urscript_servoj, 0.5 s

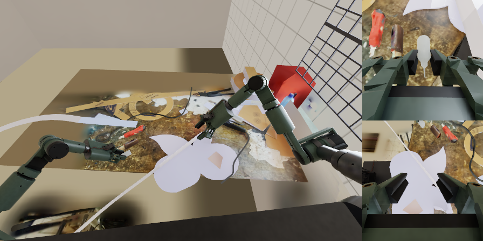R joints 134 -74 -97 -81 63 101 -53, 557 -142 209, 0 57 -82, 100 -1 -1, 55. L joints 74 82 -74 -97 -38 73 29, 544 258 75, 26 -50 -82, -89 -45 0, 23. Torso joints 668. Base. Head -6 49. Camera 107 -7 821, 66 -7 -75, -10 -99 1
servoj([2.3375, -1.2970, -1.6897, -1.4109, 1.0943, 1.7626, -0.9232]) # right
rq_move(69) # right
servoj([1.2999, 1.4361, -1.2925, -1.6944, -0.6611, 1.2803, 0.5053]) # left
rq_move(177) # left
set_torso([0.668])
set_base([0.000, 0.000, 0.0000])
set_head([-0.0982, 0.8508])

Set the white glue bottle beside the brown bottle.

servoj([1.3295, 1.4652, -1.2927, -1.5661, -0.6575, 1.1610, 0.5878]) # left
rq_move(255) # left
set_head([-0.0979, 0.8494])
